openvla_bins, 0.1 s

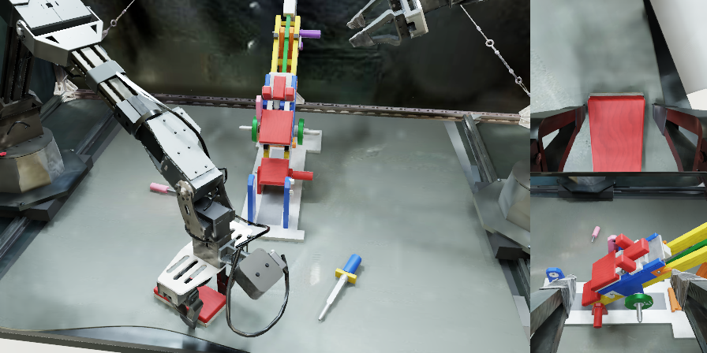R 149 -240 844, -91 26 31, 10 -58 81, 66. L -83 190 744, 0 84 54, -57 44 -69, 66. Camera 587, 0 -83 -56

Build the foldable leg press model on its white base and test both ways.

128 128 128 128 128 128 253 128 127 127 127 128 128 255
